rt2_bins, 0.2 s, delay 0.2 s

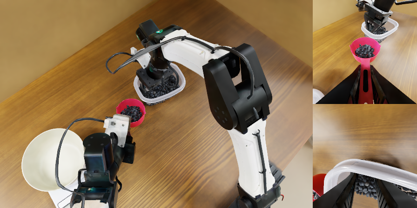R 459 -296 39, 18 18 -97, -5 -98 -19, 28. L 374 -128 84, 48 -67 -56, -81 -58 0, 19. Camera 145 -44 745, 32 -29 -90, -68 -74 0

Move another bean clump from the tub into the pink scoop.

0 127 122 128 123 135 93 177 128 128 128 128 128 128 255
